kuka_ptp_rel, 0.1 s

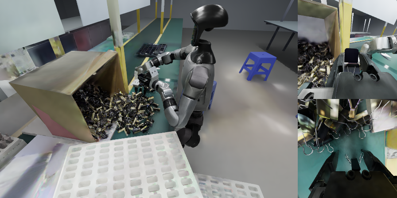R joints -67 -39 70 34 24 30 54, 322 -117 13, 2 30 -96, 98 -19 -4, 57. L joints -23 30 -45 -37 -33 20 30, 284 -31 204, 82 -57 3, -57 -82 4, 33. Camera 87 655 586, 17 -77 -61, -98 -22 0

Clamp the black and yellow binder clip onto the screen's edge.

R: PTP_REL {A1 0.10, A2 -0.09, A3 -0.09, A4 0.00, A5 -0.10, A6 0.05, A7 -0.02}
R: GRIP(57.5)
L: GRIP(0.0)
